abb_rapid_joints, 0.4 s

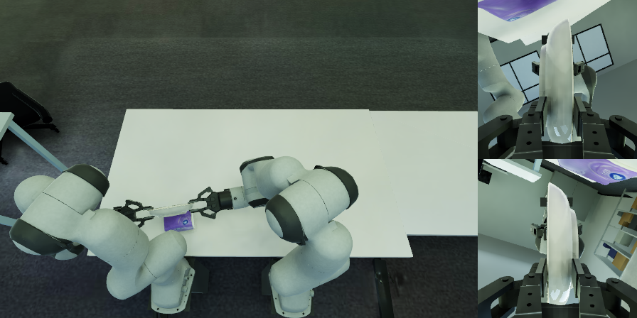R joints 22 7 8 -157 107 96 -52, 230 157 179, -22 98 -1, -91 -20 -36, 24. L joints 38 13 29 -149 -37 70 -30, 196 330 182, 20 -98 0, 91 19 37, 25. Camera -88 -39 1172, 48 2 -88, 3 -100 0
T_ROB_R: MoveAbsJ [22.2,7.3,8.5,-156.9,107.1,96.4,-51.6], vmax, fine, tool0;
T_ROB_R: g_MoveTo 24.3;
T_ROB_L: MoveAbsJ [38.4,13.0,28.7,-148.7,-37.2,70.2,-29.7], vmax, fine, tool0;
T_ROB_L: g_MoveTo 25.1;

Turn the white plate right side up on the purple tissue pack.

T_ROB_R: MoveAbsJ [22.6,7.5,8.0,-156.7,107.5,95.8,-100.0], vmax, fine, tool0;
T_ROB_R: g_MoveTo 14.3;
T_ROB_L: MoveAbsJ [42.4,12.4,25.1,-149.3,-37.1,71.4,17.4], vmax, fine, tool0;
T_ROB_L: g_MoveTo 15.6;
